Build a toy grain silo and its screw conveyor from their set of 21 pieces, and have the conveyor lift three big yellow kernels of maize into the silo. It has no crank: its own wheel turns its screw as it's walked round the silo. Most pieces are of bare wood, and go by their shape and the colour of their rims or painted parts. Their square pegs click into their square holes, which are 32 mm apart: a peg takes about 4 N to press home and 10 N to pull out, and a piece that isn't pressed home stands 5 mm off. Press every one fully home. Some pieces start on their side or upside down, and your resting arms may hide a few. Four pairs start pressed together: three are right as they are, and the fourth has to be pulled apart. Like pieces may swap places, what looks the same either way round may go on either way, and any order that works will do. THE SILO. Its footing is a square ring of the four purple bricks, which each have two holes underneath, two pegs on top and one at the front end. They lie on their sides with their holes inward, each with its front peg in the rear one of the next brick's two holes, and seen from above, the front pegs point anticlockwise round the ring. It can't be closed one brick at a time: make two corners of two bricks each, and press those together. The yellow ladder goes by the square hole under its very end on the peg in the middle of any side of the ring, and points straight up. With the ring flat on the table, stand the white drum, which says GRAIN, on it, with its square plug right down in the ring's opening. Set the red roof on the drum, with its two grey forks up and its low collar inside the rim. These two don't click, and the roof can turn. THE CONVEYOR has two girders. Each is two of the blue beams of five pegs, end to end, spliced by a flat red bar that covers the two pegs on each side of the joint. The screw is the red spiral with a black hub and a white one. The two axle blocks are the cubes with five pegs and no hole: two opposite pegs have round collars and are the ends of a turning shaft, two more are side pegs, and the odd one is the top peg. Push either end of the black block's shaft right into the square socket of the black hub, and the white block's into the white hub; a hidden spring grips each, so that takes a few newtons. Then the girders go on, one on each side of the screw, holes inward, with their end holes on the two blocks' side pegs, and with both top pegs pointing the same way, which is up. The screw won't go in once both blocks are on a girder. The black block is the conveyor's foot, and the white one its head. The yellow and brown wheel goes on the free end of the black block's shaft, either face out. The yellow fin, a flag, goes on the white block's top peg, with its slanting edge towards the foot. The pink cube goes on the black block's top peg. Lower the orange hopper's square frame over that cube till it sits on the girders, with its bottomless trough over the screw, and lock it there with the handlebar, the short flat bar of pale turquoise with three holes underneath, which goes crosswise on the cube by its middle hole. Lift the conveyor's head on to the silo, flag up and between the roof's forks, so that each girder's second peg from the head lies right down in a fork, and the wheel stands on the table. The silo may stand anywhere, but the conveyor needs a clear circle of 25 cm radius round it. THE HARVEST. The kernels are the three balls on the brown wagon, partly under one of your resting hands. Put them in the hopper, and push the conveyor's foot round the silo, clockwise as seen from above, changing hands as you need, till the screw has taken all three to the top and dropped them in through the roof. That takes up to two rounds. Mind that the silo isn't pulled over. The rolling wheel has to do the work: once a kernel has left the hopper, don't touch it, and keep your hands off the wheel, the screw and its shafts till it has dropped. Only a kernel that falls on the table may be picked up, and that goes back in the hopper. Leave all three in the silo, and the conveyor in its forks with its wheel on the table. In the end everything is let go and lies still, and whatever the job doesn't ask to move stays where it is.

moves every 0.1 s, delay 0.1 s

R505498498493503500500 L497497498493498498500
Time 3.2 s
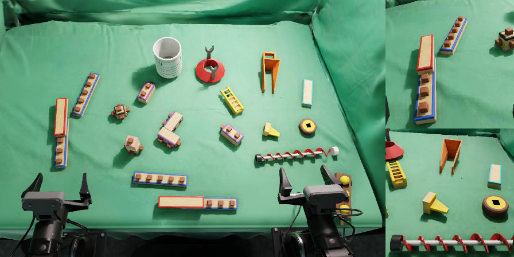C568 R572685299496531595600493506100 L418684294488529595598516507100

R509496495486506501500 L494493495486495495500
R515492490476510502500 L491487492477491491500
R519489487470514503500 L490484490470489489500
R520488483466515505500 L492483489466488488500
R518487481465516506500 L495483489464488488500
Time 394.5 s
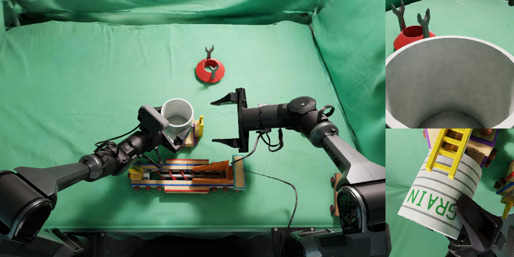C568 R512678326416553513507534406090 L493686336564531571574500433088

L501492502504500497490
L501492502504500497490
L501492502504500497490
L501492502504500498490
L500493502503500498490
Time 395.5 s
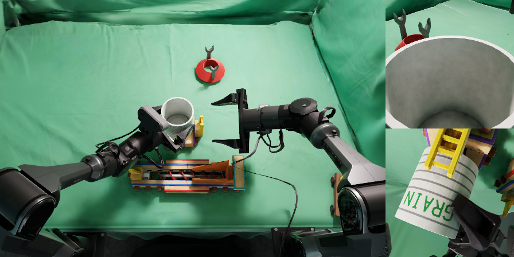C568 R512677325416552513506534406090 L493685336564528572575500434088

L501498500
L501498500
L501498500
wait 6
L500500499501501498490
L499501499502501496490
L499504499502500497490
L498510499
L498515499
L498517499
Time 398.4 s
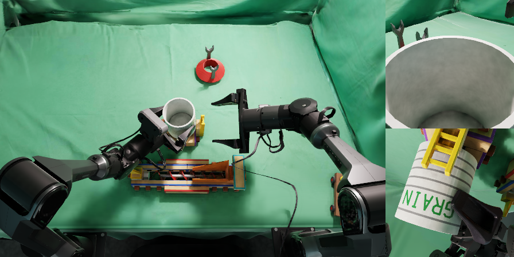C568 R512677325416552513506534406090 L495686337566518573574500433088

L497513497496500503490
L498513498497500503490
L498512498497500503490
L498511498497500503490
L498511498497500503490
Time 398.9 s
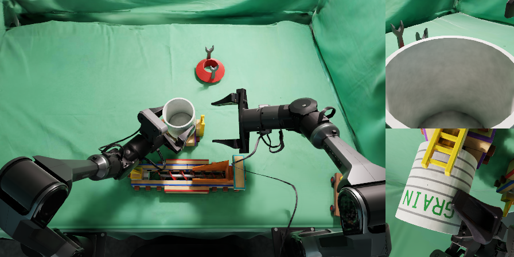C568 R512677325416552513506534406090 L495686337566518573574499433088

L498512498497500503490
L498511498497500503490
L498511498497500503490
L498511498497500503490
L498511498497500503490
L498511498497500503490
L498511498497500503490
L498511498497500503490
L498504498497500503490
L497497498497500503490
L498492498497500503490
L498487498498500503490
L500484499
L502476502504500497490
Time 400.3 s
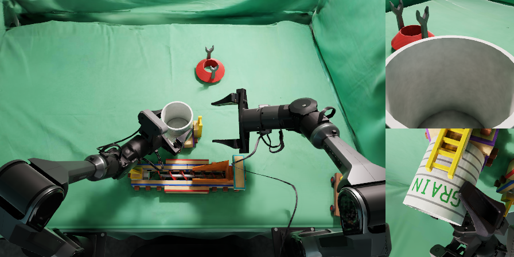C568 R512677325416552513506534406090 L493690335564530571574499433088

L503474504506500495490
L504474504506500494490
L504474504506500494490
L504474504506500494490
L504475504506500495490
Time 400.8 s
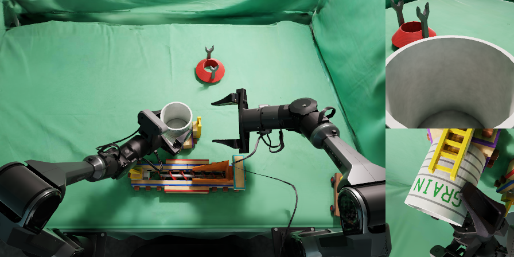C568 R512677325416552513506534406090 L492689335564530571575499433088

L504478504506500495490
L504484503505500496490
L504488503504500497490
L504491502503500498490
L503494501
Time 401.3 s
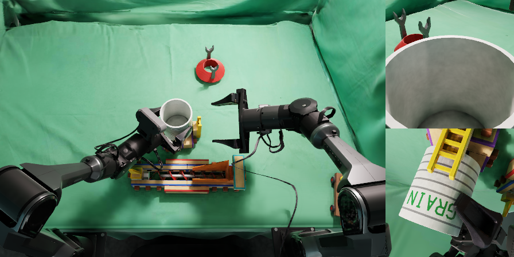C568 R512677325416552513506534406090 L493685336565525572574499433088

L502497501
L501498501
L501498500
hold
hold
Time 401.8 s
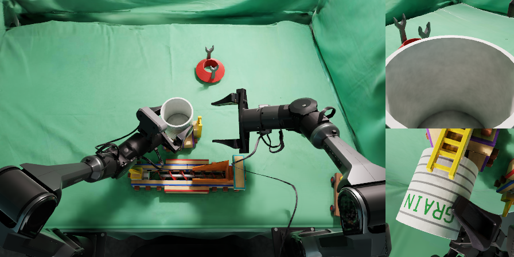C568 R512677325416552513506534406090 L493685336565524572575499433088

hold
hold
L497500498499498500490
L495501496499495500490
L495505496499496500490
L495512496498497501490
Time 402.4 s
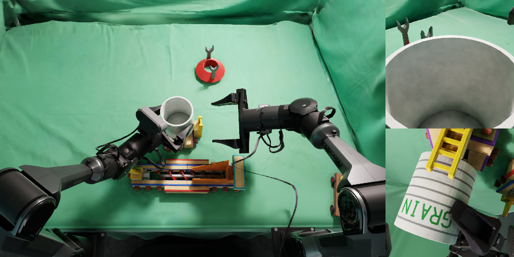C568 R512677325416552513506534406090 L493683336563522574576499435088

L495517497
L497521497497500502490
L498525497497500503490
L498528497497500503490
L497523497497500503490
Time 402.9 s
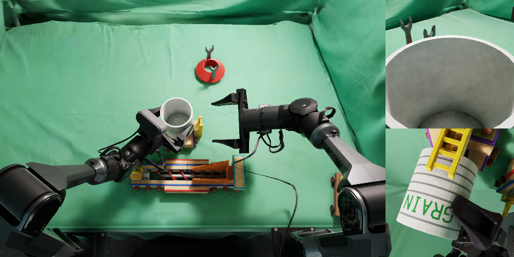C568 R512677325416552513506534406090 L493685336562521575577499437088

L496518496497500502490
L496517495496500503490
L496517495496500504490
L496517495495500504490
L496517495495500504490
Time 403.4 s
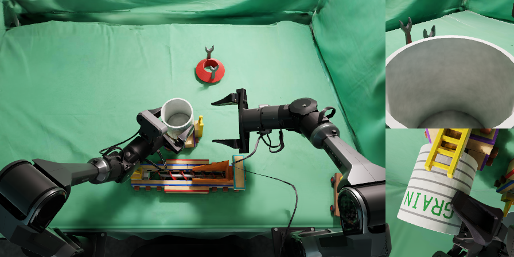C568 R512677325416552513506534406090 L494686336562519576577499437088

L496516496496500503490
L496516496496500504490
L496516496496500504490
L496515496496500503490
L496515496496500503490
L496514496496500503490
L496513497496500503490
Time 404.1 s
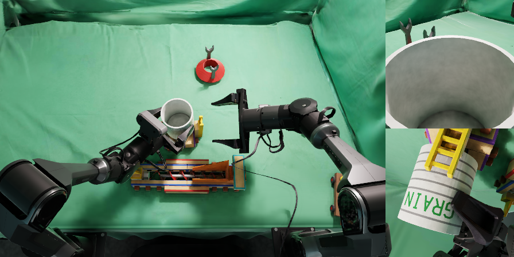C568 R512677325416552513506534406090 L493686336562518576577499437088

L497512497496500503490
L497512497496500503490
L498511497496500503490
L498509498497500502490
L498508498497500502490
L499507498497500502490
L499507498497500502490
L499507498
L499507498
L499506498
L498506499
L498506499
L498506499
L499506499
L499506499
L499506499
L499499499
L499493498
L498488499
L499483500
L501479502503500498490
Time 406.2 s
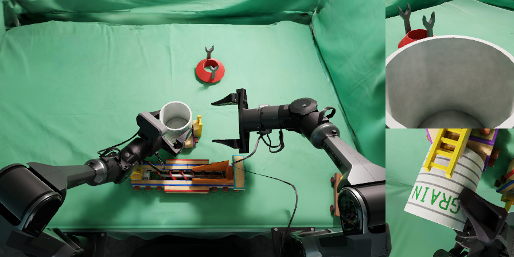C568 R512677325416552513506534406090 L492689334561529574577498437088

L504471506507500494490
L505471507508500493490
L505471507508500493490
L505471507508500493490
L505471507508500493490
L505472507508500493490
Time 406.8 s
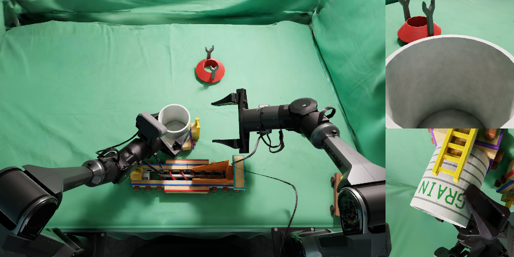C568 R512677325416552513506534406090 L491690333560532573578498437088

L505474507508500494490
L505476507508500494490
L505479506507500495490
L505482505506500496490
L504486505504500497490
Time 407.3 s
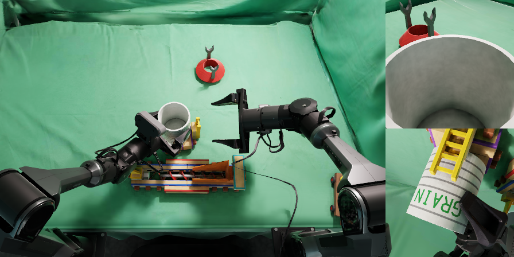C568 R512677325416552513506534406090 L491686334561527574578498437088

L503492503503501499490
L502499501
L501501500
hold
hold
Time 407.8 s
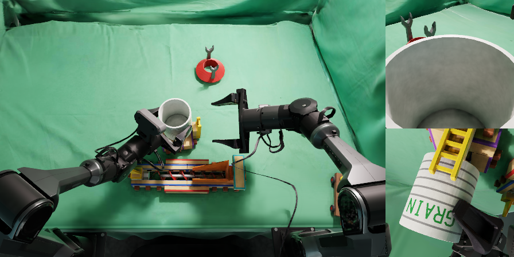C568 R512677325416552513506534406090 L492684335562524575577499437088

hold
L498502497498497502490
L496503494497495503490
L497503494497496503490
L497505495497497502490
L497507496497499502490
L498508495497500502490
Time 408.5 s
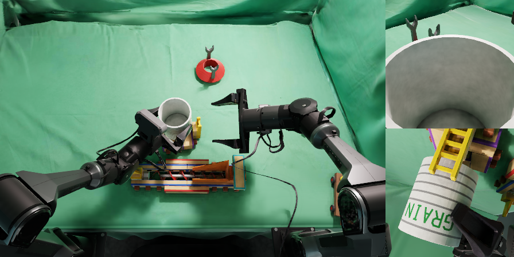C568 R512677325416552513506534406090 L492682335559524577580500440088

L498508495497500502490
L498508495497500502490
L498507496497500502490
L498505497
L499503498
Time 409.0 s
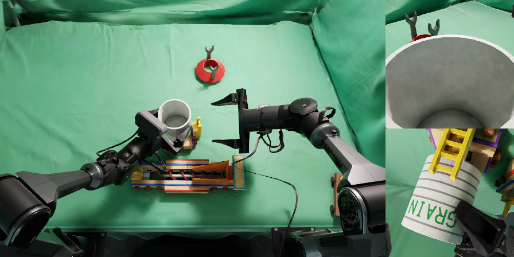C568 R512677325416552513506534406090 L492684334558527577580500440088

hold
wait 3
L499502500
L499505499500499499490
L499507500
L500507501
